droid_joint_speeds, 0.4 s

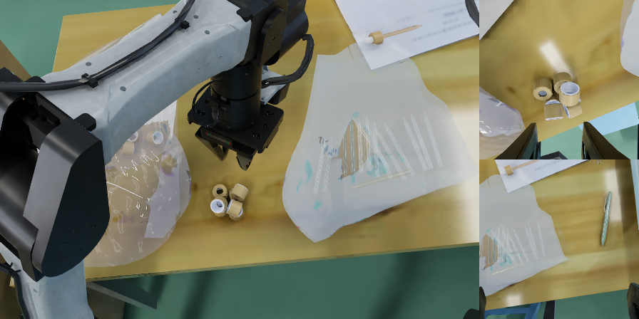R joints -12 77 98 -85 -5 -10, 272 -295 298, 44 0 -90, -1 -100 0, 98. L joints -36 114 94 -83 5 -10, 251 46 97, -23 6 -97, -43 -90 5, 32. Camera 0 1 700, 38 6 -92, 3 -100 -5

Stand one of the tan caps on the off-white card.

[0.00, 0.00, 0.00, 0.00, 0.00, 0.00, 0.00, -0.07, 0.12, -0.03, 0.09, 0.00, -0.03, 0.71]
